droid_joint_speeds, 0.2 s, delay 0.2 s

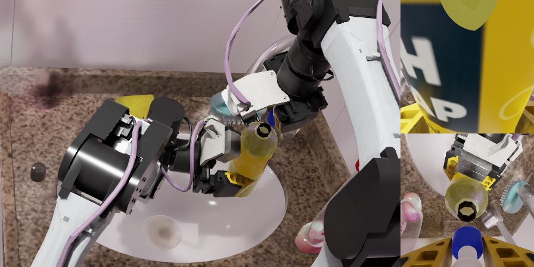R joints -3 92 101 -86 5 -107, 313 -222 244, 21 -11 -97, 95 25 18, 25. L joints -35 143 79 60 66 18, 350 -239 70, -19 -98 -3, -95 19 -24, 53. Camera -250 195 856, 61 -33 -72, -22 -94 25

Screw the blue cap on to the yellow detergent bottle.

[0.02, -0.02, -0.15, 0.15, 0.04, 0.02, 0.79, 0.00, -0.01, 0.01, 0.00, 0.00, 0.01, 0.60]
